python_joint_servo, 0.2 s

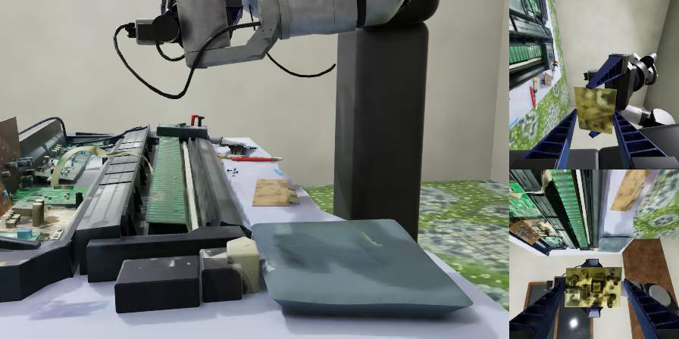R joints -19 -22 11 -117 -71 88 39, 289 10 291, 0 76 -66, -100 0 0, 89. L joints -14 20 -4 -80 110 87 97, 292 19 293, 0 -100 0, 0 0 100, 55. Camera 354 1136 259, -14 -97 -20, -99 14 0
right.servo_j([-0.340, -0.389, 0.193, -2.043, -1.242, 1.530, 0.673])
right.gripper.move(0.089)
left.servo_j([-0.250, 0.351, -0.061, -1.388, 1.920, 1.524, 1.701])
left.gripper.move(0.055)

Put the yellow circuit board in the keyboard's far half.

right.servo_j([-0.341, -0.389, 0.192, -2.046, -1.243, 1.531, 0.674])
right.gripper.move(0.048)
left.servo_j([-0.250, 0.350, -0.060, -1.388, 1.919, 1.525, 1.700])
left.gripper.move(0.013)
